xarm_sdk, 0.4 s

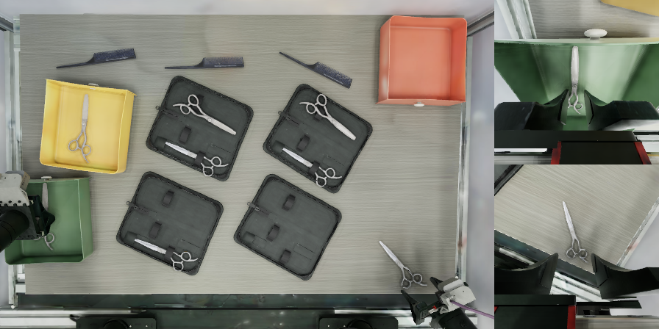R 128 -444 58, 57 28 -77, 43 -90 -1, 69. L 291 483 24, 30 -1 -95, 3 -100 2, 33. Camera 450 -5 844, -3 -2 -100, 1 -100 2
right.set_servo_cartesian([128.0, -443.6, 57.6, -179.1, -39.7, 24.9])
right.set_gripper_position(634)
left.set_servo_cartesian([291.1, 482.6, 23.5, 179.0, -17.6, 2.1])
left.set_gripper_position(300)

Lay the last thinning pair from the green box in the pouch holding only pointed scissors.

right.set_servo_cartesian([128.0, -443.8, 57.5, -179.2, -39.6, 25.0])
right.set_gripper_position(630)
left.set_servo_cartesian([293.3, 484.2, 18.3, 179.4, -18.9, 1.4])
left.set_gripper_position(310)
